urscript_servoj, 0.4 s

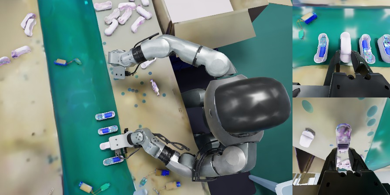R joints -86 -50 97 49 6 25 73, 309 -335 50, -14 -40 -91, 96 -28 -2, 25. L joints -58 16 -42 24 -70 25 55, 403 42 30, 75 5 -65, 7 -100 0, 25. Camera 266 48 864, -3 -21 -98, -99 16 0
servoj([-1.4934, -0.8717, 1.6859, 0.8520, 0.1016, 0.4291, 1.2788]) # right
rq_move(177) # right
servoj([-1.0075, 0.2873, -0.7337, 0.4219, -1.2216, 0.4367, 0.9558]) # left
rq_move(178) # left

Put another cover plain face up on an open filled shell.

servoj([-1.5115, -0.8847, 1.6886, 0.8318, 0.0947, 0.4414, 1.2849]) # right
rq_move(255) # right
rq_move(255) # left
